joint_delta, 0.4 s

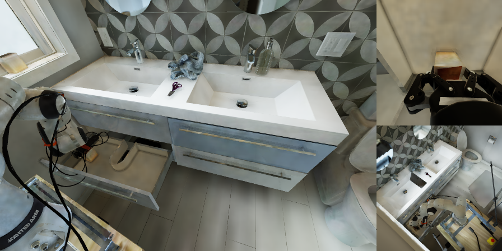R joints 38 88 14 -81 -33 172 -23, 334 498 -445, -2 17 -99, -100 -9 0, 84. Camera 122 -491 451, 61 35 -71, 45 -89 -5

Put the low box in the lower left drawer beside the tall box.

R491445496435491511516499
